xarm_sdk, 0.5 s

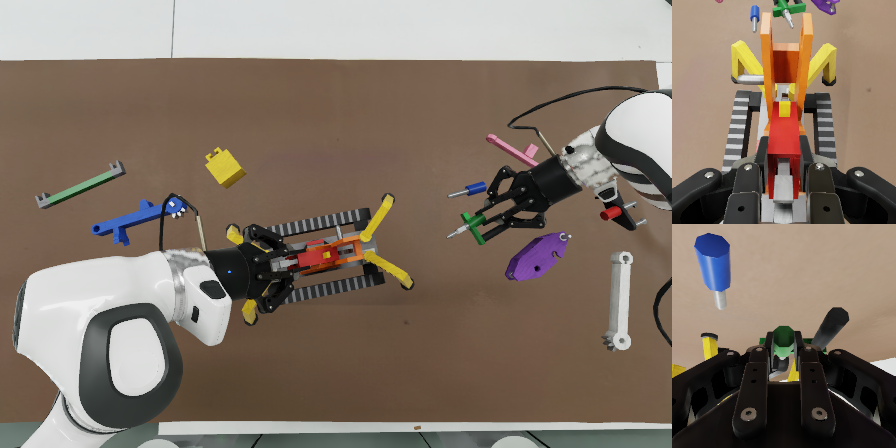R 557 -304 65, -37 60 -71, -86 -52 0, 22. L 468 59 174, 15 -71 -69, -97 -22 1, 25. Camera 462 0 748, 11 0 -99, 0 -100 0
right.set_servo_cartesian([556.5, -303.8, 65.2, 179.7, 45.1, -59.0])
right.set_gripper_position(212)
left.set_servo_cartesian([467.6, 58.7, 173.8, 179.1, -46.3, -76.5])
left.set_gripper_position(244)

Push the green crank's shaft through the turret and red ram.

right.set_servo_cartesian([518.3, -298.5, 91.4, 184.3, 42.0, -44.4])
right.set_gripper_position(0)
left.set_servo_cartesian([467.6, 58.8, 173.8, 179.1, -46.3, -76.5])
left.set_gripper_position(0)
